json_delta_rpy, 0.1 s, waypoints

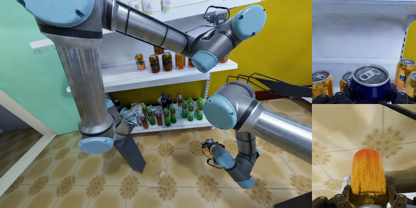R 251 -71 208, 69 11 -71, -15 99 0, 67. L 432 30 855, 89 31 -32, 33 -94 0, 67. Camera -261 41 997, 70 37 -61, 34 -92 -17

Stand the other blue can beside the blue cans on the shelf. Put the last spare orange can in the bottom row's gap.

{"right": {"position": {"x": 1.6, "y": -0.4, "z": 22.1}, "rotation": {"roll": 0.0, "pitch": -0.1, "yaw": 0.0}, "grip": 0.30}, "left": {"position": {"x": -9.9, "y": 30.5, "z": 0.0}, "rotation": {"roll": 0.1, "pitch": 0.2, "yaw": 0.2}, "grip": 0.30}}
